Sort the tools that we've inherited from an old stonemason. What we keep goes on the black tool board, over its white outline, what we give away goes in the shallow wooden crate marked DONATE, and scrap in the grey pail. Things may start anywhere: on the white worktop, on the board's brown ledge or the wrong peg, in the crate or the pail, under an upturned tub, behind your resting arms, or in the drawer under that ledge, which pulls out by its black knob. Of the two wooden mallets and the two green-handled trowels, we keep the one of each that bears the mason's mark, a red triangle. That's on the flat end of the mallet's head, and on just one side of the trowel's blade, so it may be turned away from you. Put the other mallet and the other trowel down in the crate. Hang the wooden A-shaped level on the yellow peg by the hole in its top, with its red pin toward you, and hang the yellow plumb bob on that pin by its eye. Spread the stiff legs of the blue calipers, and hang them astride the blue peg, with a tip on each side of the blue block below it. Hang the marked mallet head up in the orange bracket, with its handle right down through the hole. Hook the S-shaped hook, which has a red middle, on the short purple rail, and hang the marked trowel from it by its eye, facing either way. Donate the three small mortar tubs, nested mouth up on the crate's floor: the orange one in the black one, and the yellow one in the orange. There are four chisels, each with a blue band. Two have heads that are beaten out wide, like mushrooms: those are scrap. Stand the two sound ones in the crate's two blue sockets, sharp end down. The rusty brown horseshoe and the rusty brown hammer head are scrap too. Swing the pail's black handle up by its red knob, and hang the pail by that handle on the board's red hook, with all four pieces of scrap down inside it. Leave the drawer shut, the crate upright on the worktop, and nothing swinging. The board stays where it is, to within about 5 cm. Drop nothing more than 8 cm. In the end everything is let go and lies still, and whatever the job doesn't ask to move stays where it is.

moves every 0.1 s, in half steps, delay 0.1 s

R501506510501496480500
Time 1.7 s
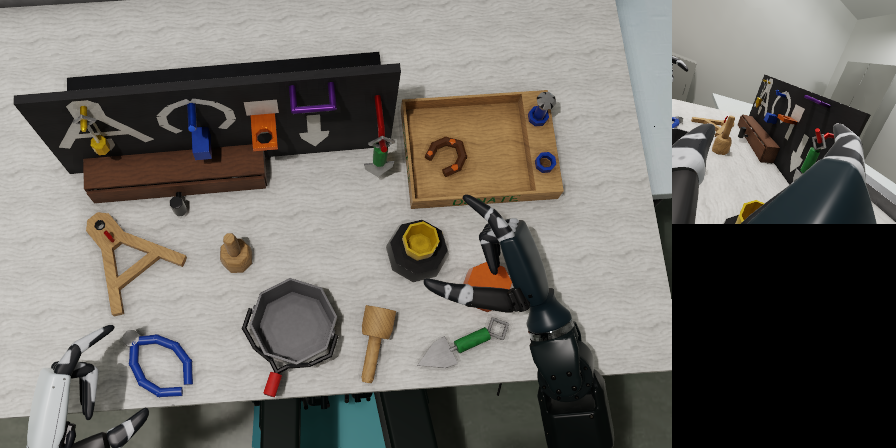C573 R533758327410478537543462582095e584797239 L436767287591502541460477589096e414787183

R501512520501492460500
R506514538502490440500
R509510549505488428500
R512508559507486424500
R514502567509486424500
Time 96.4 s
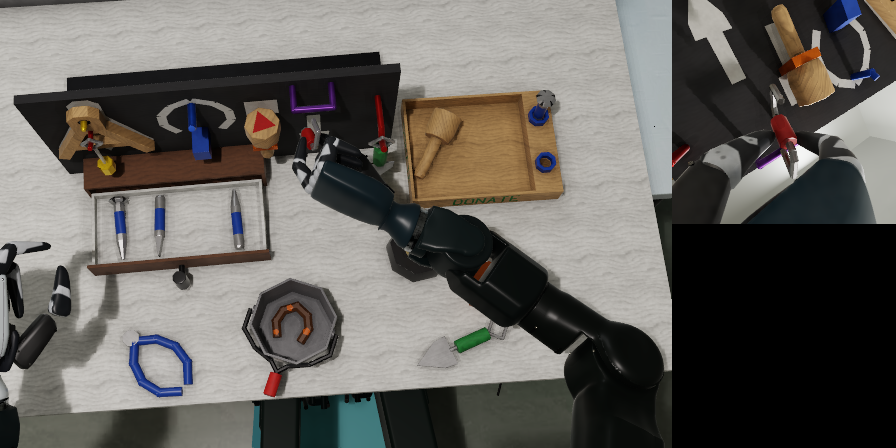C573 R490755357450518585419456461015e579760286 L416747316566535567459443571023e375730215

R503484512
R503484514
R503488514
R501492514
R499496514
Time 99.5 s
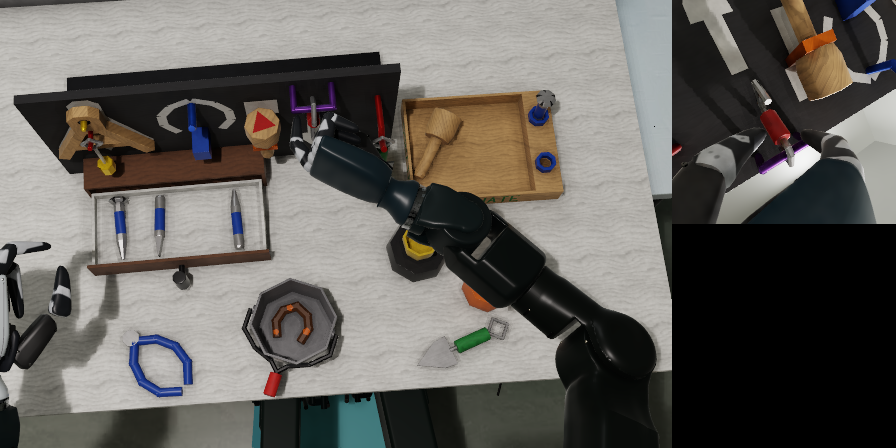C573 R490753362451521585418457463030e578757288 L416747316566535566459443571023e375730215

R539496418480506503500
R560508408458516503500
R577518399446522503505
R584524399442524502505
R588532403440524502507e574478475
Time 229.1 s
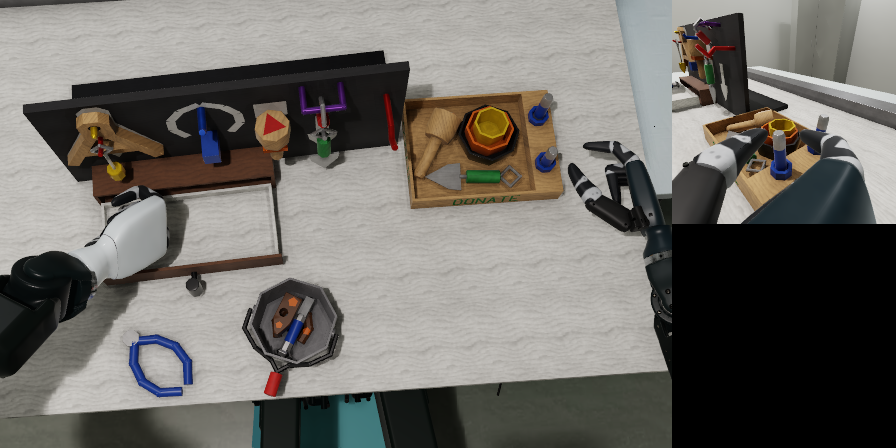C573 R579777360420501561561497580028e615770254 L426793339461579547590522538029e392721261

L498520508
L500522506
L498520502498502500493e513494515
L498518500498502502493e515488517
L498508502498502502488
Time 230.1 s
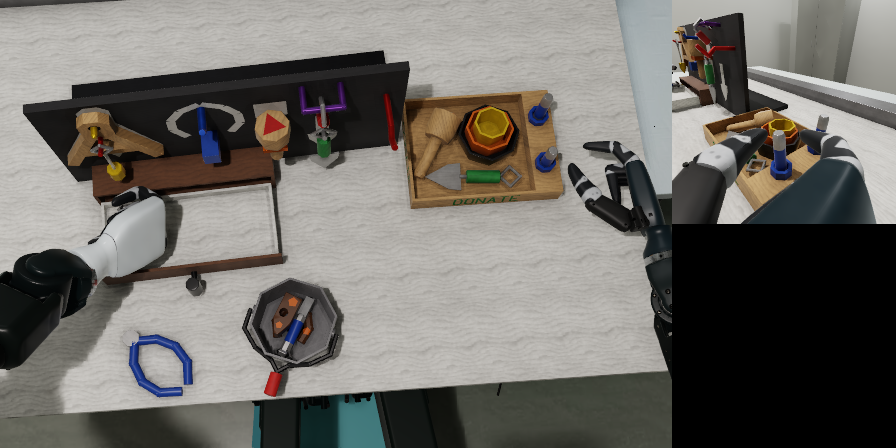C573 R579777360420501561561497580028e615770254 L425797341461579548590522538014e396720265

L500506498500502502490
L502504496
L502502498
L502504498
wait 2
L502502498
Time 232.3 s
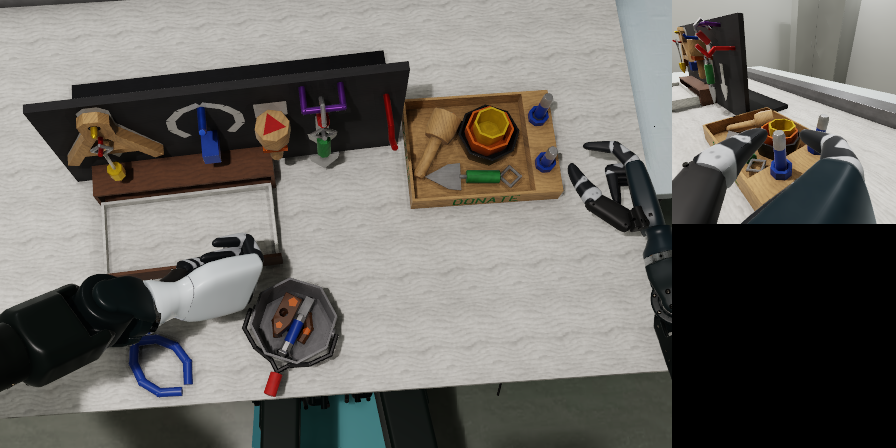C573 R579777360420501561561497580028e615770254 L468780322494573568598519489014e401705268

L602506436508540497490
L588514443508538497490
L561518456506530496490
L544520465504524496490
L521510481502512496490
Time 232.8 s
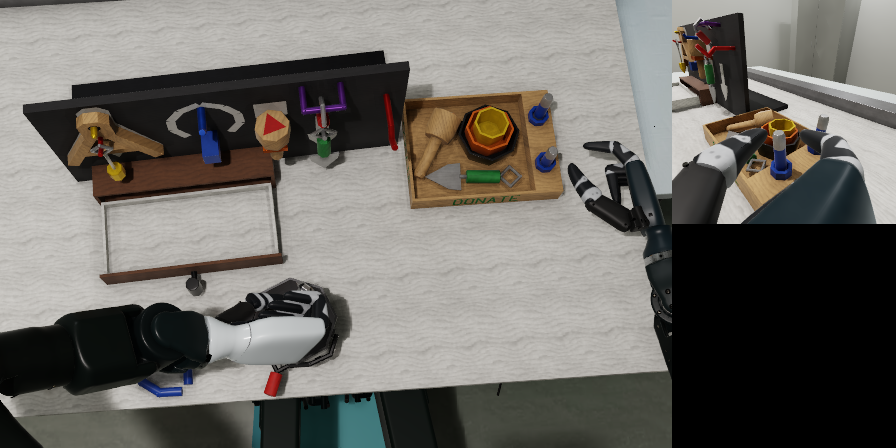C573 R579777360420501561561497580028e615770254 L487783309516568571590519462014e407709274

L508502495
L502496500
L500494502
L500494504
L502494504
L500496502
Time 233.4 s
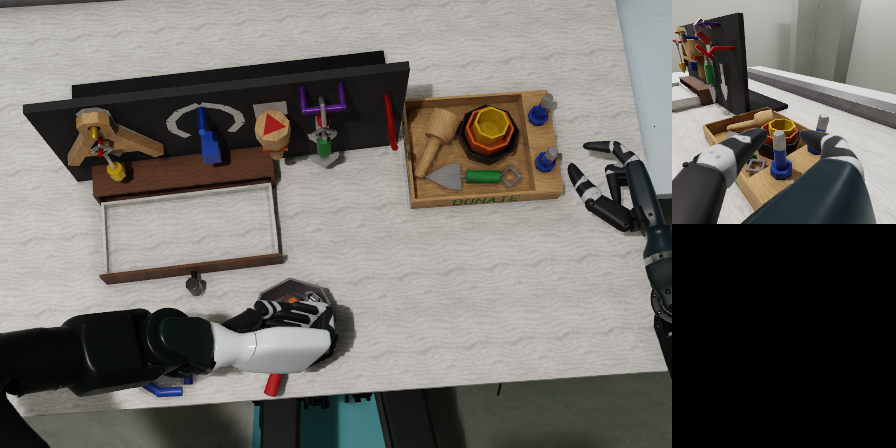C573 R579777360420501561561497580028e615770254 L488784308518569571590518460014e408711275

hold
L498506502
L500514500
L498522500
L498524502
L498524502
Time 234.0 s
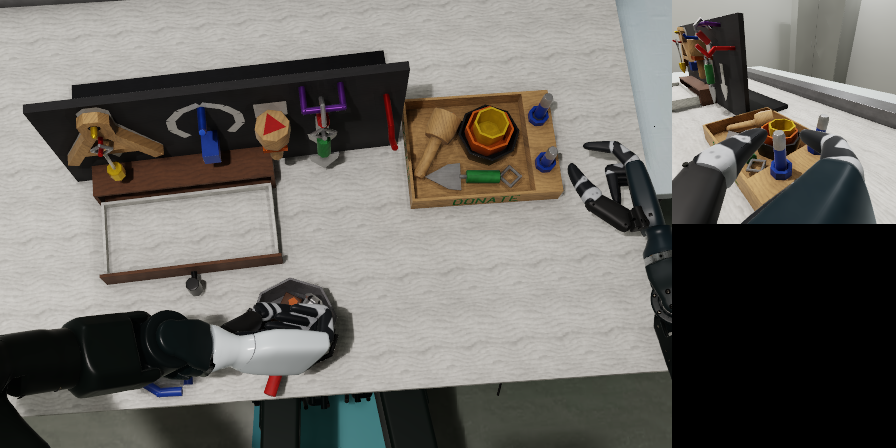C573 R579777360420501561561497580028e615770254 L488786308519568571590517460014e407712275

L498524502
L500516502
L500508502
L500500502500500500514
L500498502502500500511
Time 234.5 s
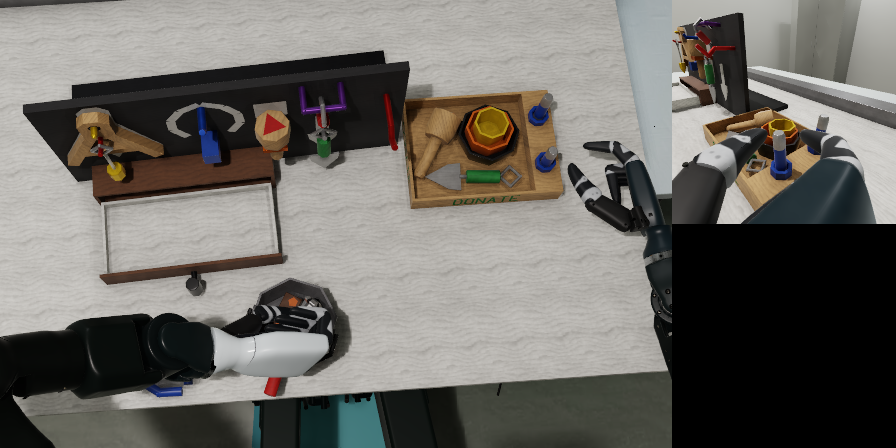C573 R579777360420501561561497580028e615770254 L487790308518569570590517460014e408715275

L500498502502500500518
L500498500500500502513
L500498500500500502508
hold
hold
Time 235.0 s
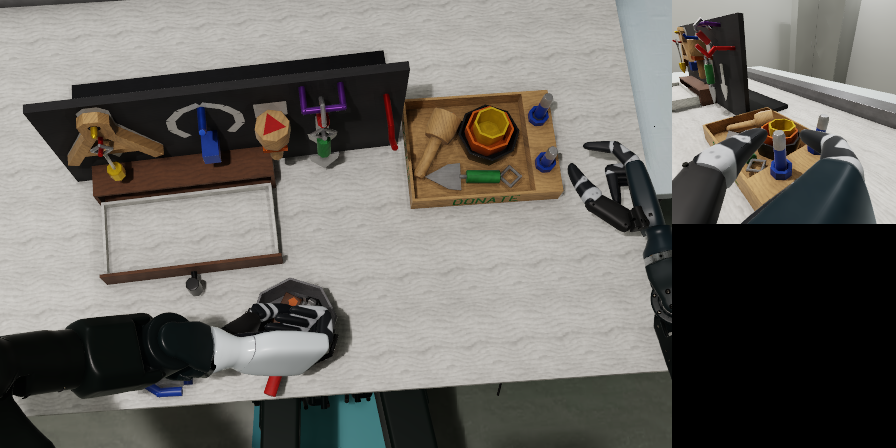C573 R579777360420501561561497580028e615770254 L487789308519568571590518460025e408715275

hold
hold
hold
L498490494
L499478490
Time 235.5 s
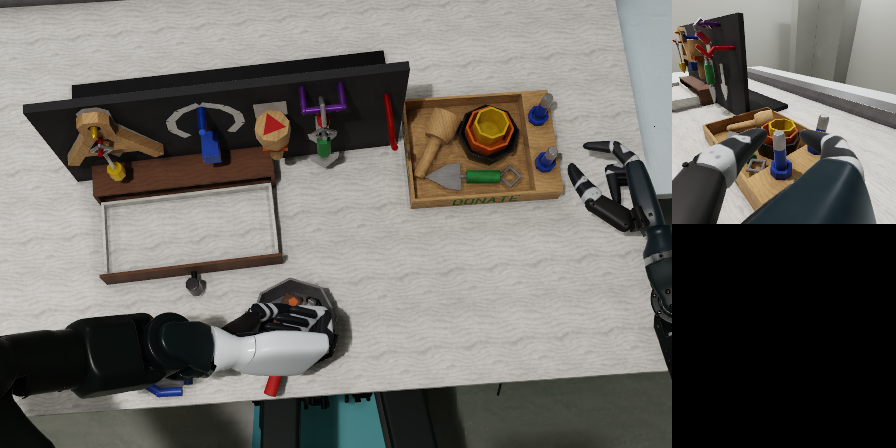C573 R579777360420501561561497580028e615770254 L487789308518568571590518460025e407713275

L497460484
L493446482
L481438483499482492500
L471434486497466488500
L454446493495452482506
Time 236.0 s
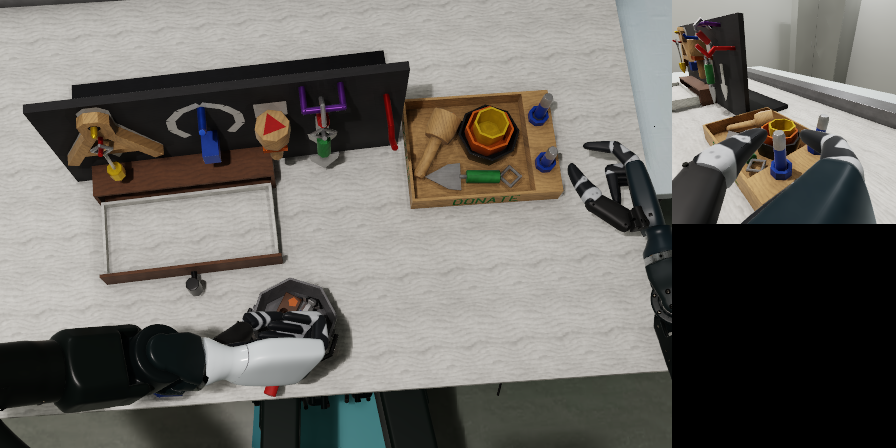C573 R579777360420501561561497580028e615770254 L485779304514569571593515467025e403708271

L446456499493444478506e443512446
L437476508492438475507
L435490512490436475506
L433508518490436475507
L434518522490438475506e470566468
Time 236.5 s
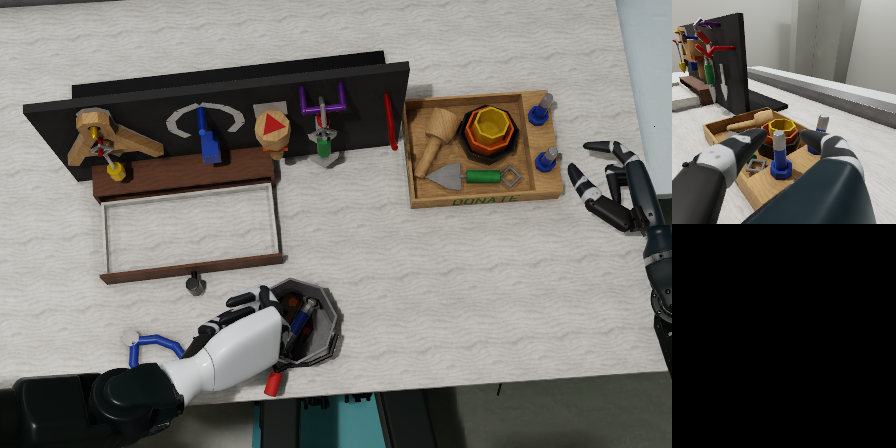C573 R579777360420501561561497580028e615770254 L469771308488574567597495523031e393712260

L434536524488438475507e476586472
L436548526490436473506
L444558525489442477500
L455564521487450479500
L469554516491460483500e503588484
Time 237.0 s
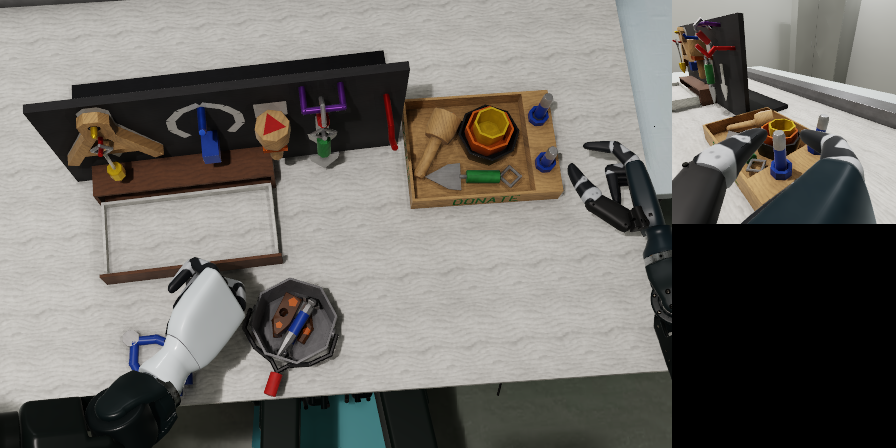C573 R579777360420501561561497580028e615770254 L454780315473582550571482568034e390728256

L475546512495468488500e503586480
L488530503497484492500
L496518500496494496500
L498504500
hold
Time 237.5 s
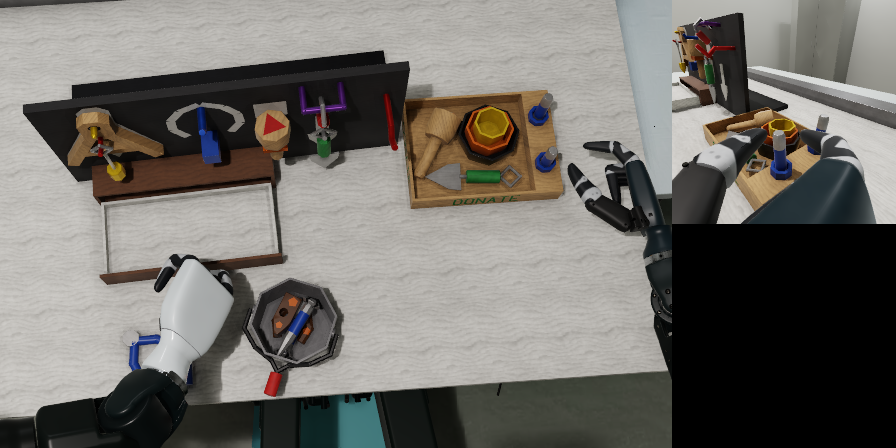C573 R579777360420501561561497580028e615770254 L451786316471585544560480577034e390739254

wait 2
L498520506
L493538510
L491544509e503550478
L492542507e502556474
L494540504
